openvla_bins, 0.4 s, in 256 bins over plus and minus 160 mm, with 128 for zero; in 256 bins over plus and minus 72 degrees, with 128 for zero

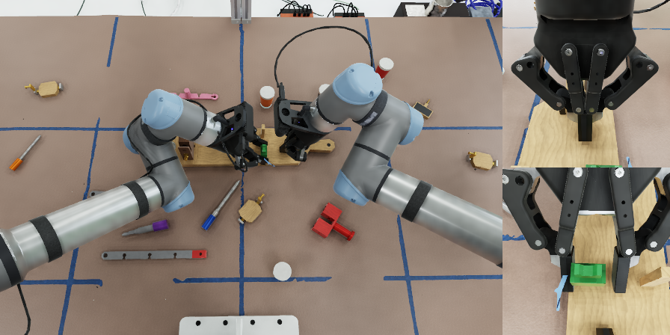R 88 -49 857, -36 34 87, -3 -94 35, 0. L 29 -40 848, 68 25 69, 2 93 -36, 40. Camera 813, 2 -35 -94

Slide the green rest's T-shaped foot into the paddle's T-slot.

128 128 128 128 128 128 2 128 127 129 128 128 128 116
